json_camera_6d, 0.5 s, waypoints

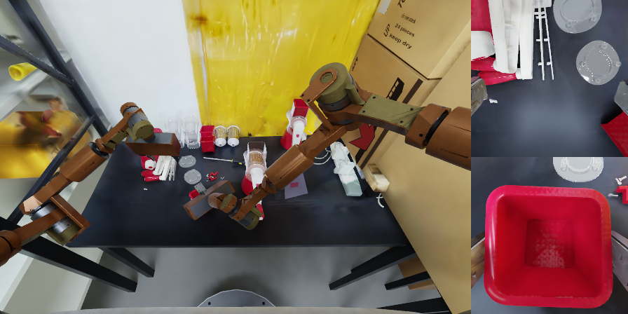R -131 150 770, -40 12 91, 77 -49 41, 64. L -276 7 796, 2 46 89, 100 4 -4, 84. Base. Head 0 50. Camera 746, -1 -65 -76
{"right": {"position": [-0.131, 0.150, 0.770], "rotation": [-0.489, -0.866, -0.106, 0.772, -0.487, 0.408], "gripper": 0.064}, "left": {"position": [-0.276, 0.007, 0.796], "rotation": [0.056, -0.887, 0.459, 0.998, 0.039, -0.045], "gripper": 0.084}, "base": [0.000, 0.000, 0.000], "head": [0.000, 0.871]}

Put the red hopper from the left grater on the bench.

{"right": {"position": [-0.131, 0.150, 0.770], "rotation": [-0.486, -0.867, -0.108, 0.775, -0.485, 0.405], "gripper": 0.084}, "left": {"position": [-0.276, 0.006, 0.796], "rotation": [0.047, -0.888, 0.458, 0.999, 0.030, -0.043], "gripper": 0.084}, "base": [0.000, 0.000, 0.000], "head": [0.000, 0.871]}
